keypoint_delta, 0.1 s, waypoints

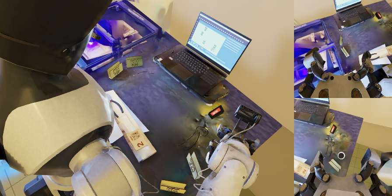R 324 651 308, 45 61 65, 82 0 -57, 120. L -242 604 858, 80 56 23, 27 1 -96, 120. Camera 915, 0 81 59, 100 0 0

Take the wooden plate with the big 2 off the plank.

R493504501532501478467500523 L506495499495507498499503499
